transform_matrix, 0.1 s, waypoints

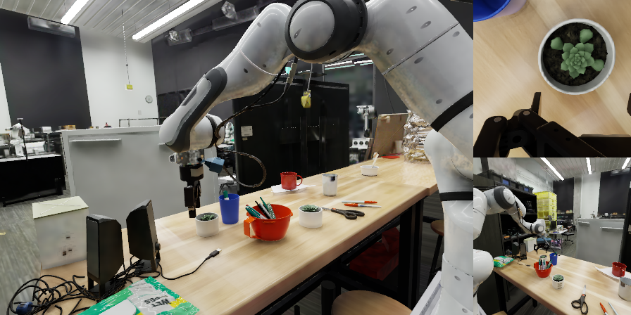R 651 167 75, 0 -1 -100, -76 65 0, 87. Camera -23 545 351, 76 -64 -13, -65 -76 -5
matrix: -0.653 -0.757 -0.004 0.651 -0.757 0.653 -0.011 0.167 0.011 -0.004 -1.000 0.075; gripper: 0.087

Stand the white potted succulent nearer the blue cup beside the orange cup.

matrix: -0.647 -0.762 -0.002 0.655 -0.762 0.647 -0.001 0.163 0.002 0.000 -1.000 0.068; gripper: 0.088
